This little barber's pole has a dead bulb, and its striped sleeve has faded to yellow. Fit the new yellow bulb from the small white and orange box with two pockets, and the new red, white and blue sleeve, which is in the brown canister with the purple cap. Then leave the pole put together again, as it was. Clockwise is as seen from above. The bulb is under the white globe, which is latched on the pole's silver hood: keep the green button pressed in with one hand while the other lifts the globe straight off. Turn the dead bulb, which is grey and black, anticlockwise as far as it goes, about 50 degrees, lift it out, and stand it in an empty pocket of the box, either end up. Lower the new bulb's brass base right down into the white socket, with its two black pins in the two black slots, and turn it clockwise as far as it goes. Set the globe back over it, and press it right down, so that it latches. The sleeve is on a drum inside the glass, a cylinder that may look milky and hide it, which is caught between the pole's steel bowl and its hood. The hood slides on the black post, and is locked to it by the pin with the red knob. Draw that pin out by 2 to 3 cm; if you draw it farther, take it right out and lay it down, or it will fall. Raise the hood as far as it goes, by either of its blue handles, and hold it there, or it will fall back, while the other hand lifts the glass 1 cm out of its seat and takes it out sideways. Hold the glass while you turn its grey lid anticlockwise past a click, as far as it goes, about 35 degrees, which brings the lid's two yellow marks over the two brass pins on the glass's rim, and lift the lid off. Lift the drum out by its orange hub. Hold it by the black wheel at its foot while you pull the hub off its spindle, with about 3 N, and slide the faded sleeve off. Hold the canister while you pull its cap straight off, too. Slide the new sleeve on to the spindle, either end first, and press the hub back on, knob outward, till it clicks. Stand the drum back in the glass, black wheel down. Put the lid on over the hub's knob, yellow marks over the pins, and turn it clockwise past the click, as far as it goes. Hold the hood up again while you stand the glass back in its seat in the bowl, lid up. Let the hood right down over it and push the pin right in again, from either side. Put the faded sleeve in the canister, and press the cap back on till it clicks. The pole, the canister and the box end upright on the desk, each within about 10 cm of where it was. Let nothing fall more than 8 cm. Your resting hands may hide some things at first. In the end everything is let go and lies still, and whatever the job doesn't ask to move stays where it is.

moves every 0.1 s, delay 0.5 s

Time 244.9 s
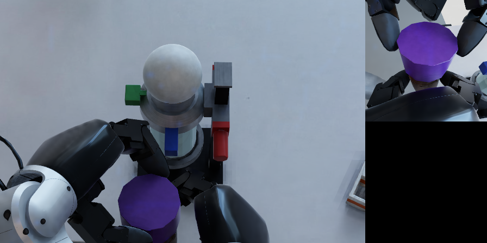C563 R497679314422561514519501598047e546666273 L494661315568570478523509597056e452662278

R499498500 L499510499
R498496501 L500500500500500500490
R498495501 L500500500
R498496500
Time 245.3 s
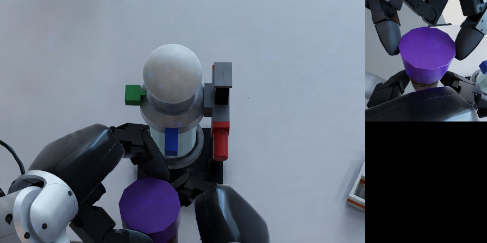C563 R497679313423562514519501598047e546666273 L494663315568570479523507597056e453664276

R499498499 L500504499
L500504499
L500498499
L500492499
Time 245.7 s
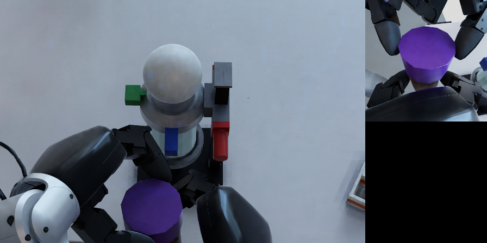C563 R498679314423562515520501598047e546666273 L494663315568570480523506597056e453665275

L500488500
R501504499 L500487500
R502505499 L500492499
R502505500 L500498499
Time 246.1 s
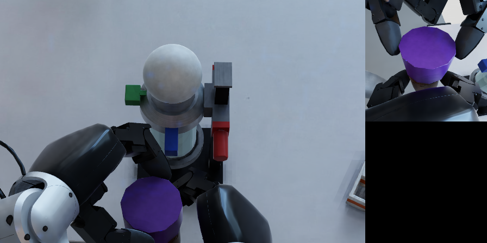C563 R498679314423562515520500598047e546666273 L494662315568570480523506597056e453664277

R502505500
R502503500
hold
hold
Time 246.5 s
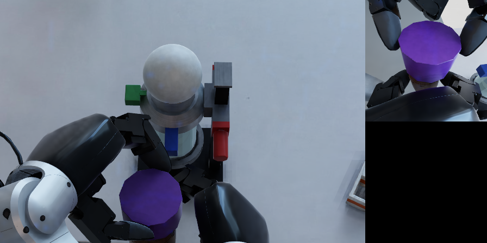C563 R497678314422560515519500598047e546666273 L494658315568570479523507597056e452662280

hold
L499501500499500500490
L499502500497500500490
L499502501496500500490
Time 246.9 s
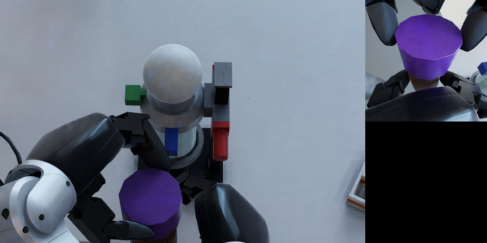C563 R497678314422561515519501598047e546666273 L494658315568570479523507597056e452661281

L499502502495500500490
L499503501
L499505500
L499506500
L500506501
L500506500
L500506500
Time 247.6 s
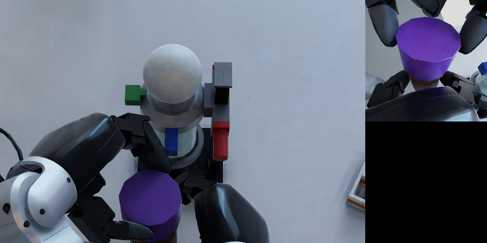C563 R497678314422561515519501598047e546666273 L494659315568569476523512597056e452661280

L500506500
L501507500
L500506500
R499498501 L500507500
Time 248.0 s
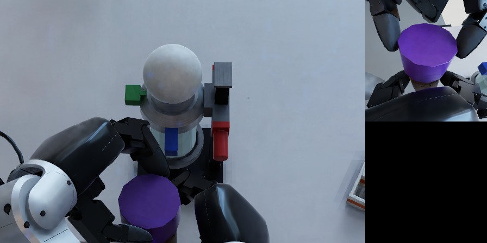C563 R497678314422561515519501598047e546666273 L494661315568569475523512597056e452662279

R498497501 L499509500
R498497501 L500500500
R497495501 L500500500500500500490
R497495501
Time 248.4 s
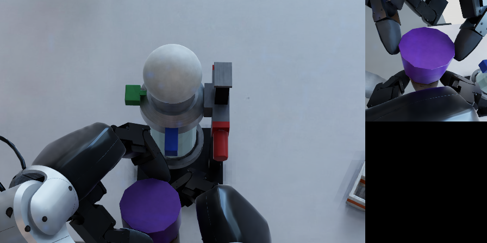C563 R498679313423562514519501598047e546666273 L494663315568569476523511597056e453664277

R499498500 L500502499
R498497500 L500495500
R498497500 L500489500
L500485500
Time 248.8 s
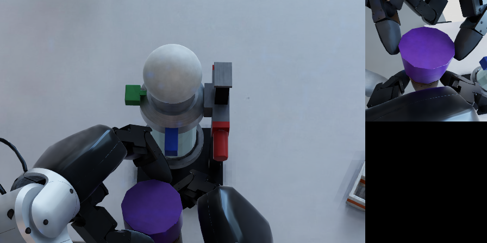C563 R498679314423562515520501598047e546666273 L494663315568569476523511597056e453664276

R502504500 L500485500
R503506499499500497490 L500490500
R503505499499500497490 L500495500
R503505499
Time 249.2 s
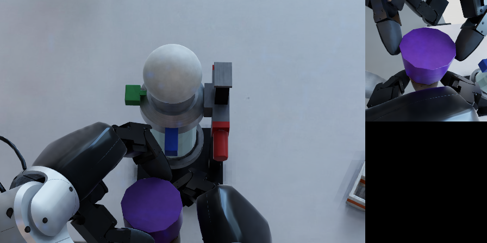C563 R497678314422560515519500598047e546666273 L494662315568569476523510597056e453663278

R503503500
R501502500
hold
hold
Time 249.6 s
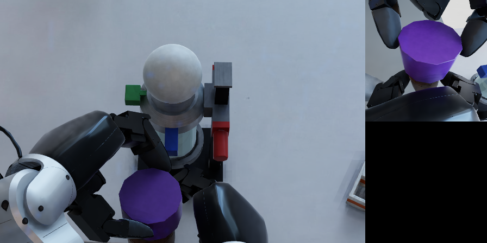C563 R496678314422560515518500598047e546666273 L494658315568569475523511597056e452661281

hold
hold
hold
L499500500
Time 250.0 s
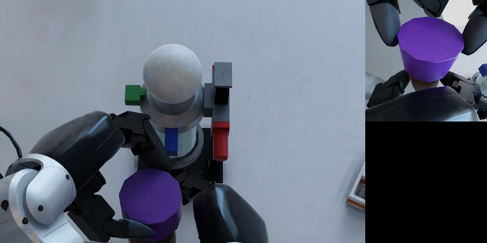C563 R497678313422561514518500598047e546666273 L494658315568569476523511597056e452660281

hold
L498500500
L497501500501500500490
L498504500
L499507499
L500506500
L500506499
L501507499
L501507499
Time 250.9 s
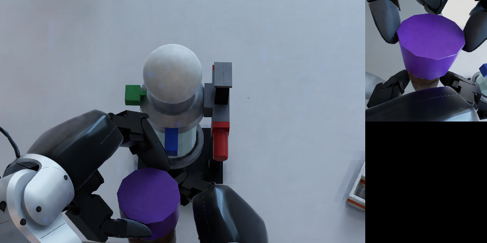C563 R497678313422561514518500598047e546666273 L493658315568570477523510597056e452661281

L501507499
L500508500
L501508499
L501508500
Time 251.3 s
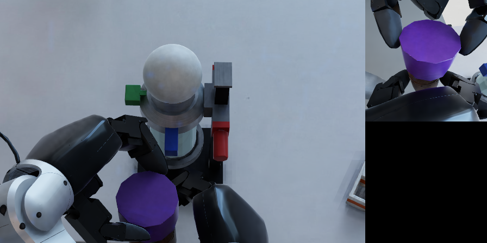C563 R497678313422561514518500598047e546666273 L493661315568570477523510597056e452662279

L500509500
R500498501 L499509500
R499497501 L499511499
R498496501 L500500500500500500490
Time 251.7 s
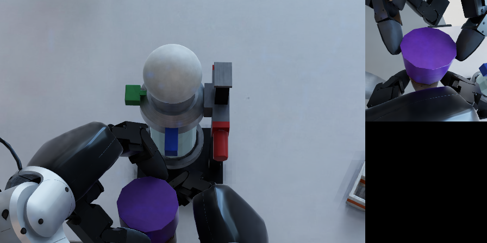C563 R497679313423562514519500598047e546666273 L494663315568569477524509597056e453664276

R497495501 L500500500
R497495501
R498498500 L500503499
R498498500 L500503499
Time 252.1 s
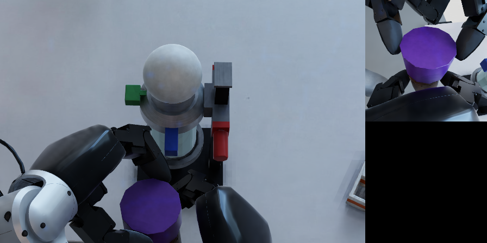C563 R498680313424564514519501598047e546666273 L494664315569569478524507597056e453665275

R498498500 L500497499
R498499500 L500490500
L500486500
R502504499 L500485500
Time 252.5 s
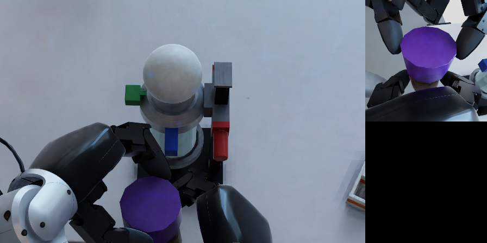C563 R498679314423563515519500598047e546666273 L494663315569569478524507597056e453664276

R504506499498501498490 L500490500
R504505499498501498490 L500496499
R503504499
R502503499
R501502500
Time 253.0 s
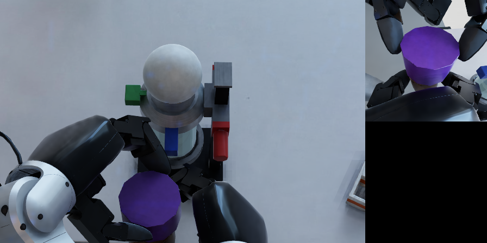C563 R496677314421560515518499598047e546666273 L494659316568569477524508597056e452662279

hold
hold
hold
hold
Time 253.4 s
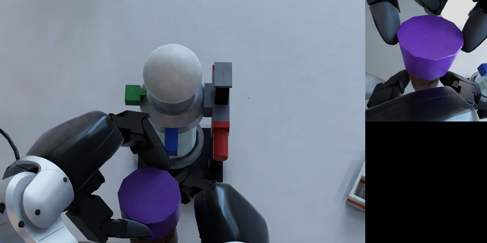C563 R497678314423561515519500598047e546666273 L494658316568569477524508597056e452661280

L499500496503500499490
L498500492506500498490
L498499494506500498490
L499497498504500499490
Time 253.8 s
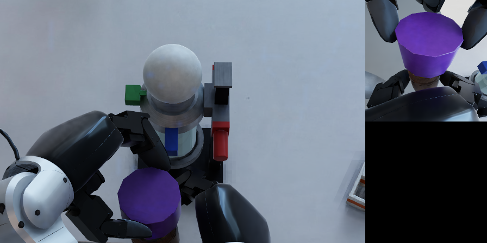C563 R497679314423562515519500598047e546666273 L494658315568569477524508597056e452662280

L500497501
hold
hold
hold
hold
